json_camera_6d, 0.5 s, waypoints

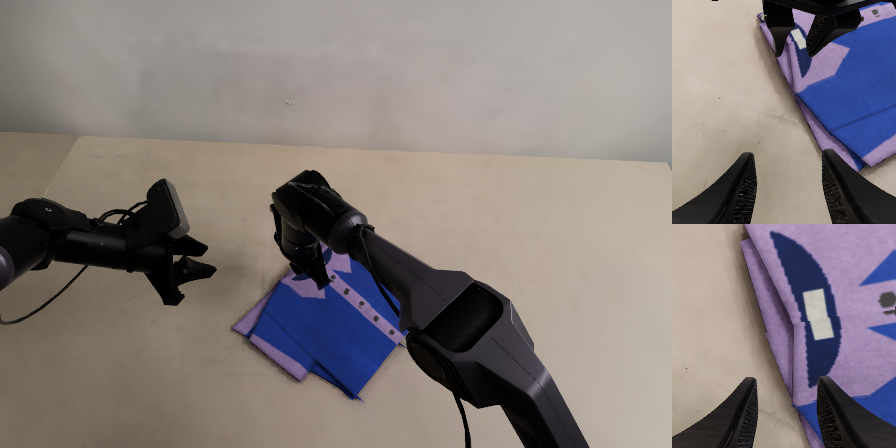R -69 62 746, -13 43 89, 52 80 -31, 32. L -206 55 642, 59 20 78, 46 72 -53, 36. Camera 708, 0 -58 -81
{"right": {"position": [-0.069, 0.062, 0.746], "rotation": [0.842, -0.428, 0.328, 0.523, 0.796, -0.305], "gripper": 0.032}, "left": {"position": [-0.206, 0.055, 0.642], "rotation": [0.669, -0.666, -0.330, 0.455, 0.718, -0.527], "gripper": 0.036}}

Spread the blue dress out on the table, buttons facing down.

{"right": {"position": [-0.063, 0.067, 0.759], "rotation": [0.843, -0.429, 0.324, 0.522, 0.795, -0.307], "gripper": 0.032}, "left": {"position": [-0.205, 0.055, 0.641], "rotation": [0.666, -0.667, -0.333, 0.453, 0.717, -0.530], "gripper": 0.036}}
